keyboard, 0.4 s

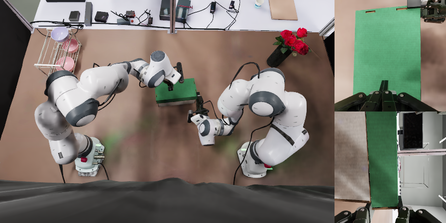R 194 1132 501, -11 15 98, -2 -99 15, 40. L 18 1070 541, 21 98 3, 12 0 -99, 0. Camera 1219, -1 95 32, 100 1 0

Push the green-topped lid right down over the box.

R> d1 f5 s3 i2 x39 L> d2 f1 w1 x1
